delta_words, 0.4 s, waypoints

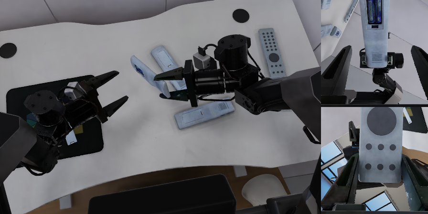R 5 593 253, -96 29 3, 25 86 -45, 49. L -105 617 261, 78 15 60, -20 -86 47, 75. Camera 778, 0 95 32, 100 0 0

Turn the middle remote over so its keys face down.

R left 14 up 7 near 11 tipnear 2 tipleft 3 close 15 L right 0 open 1
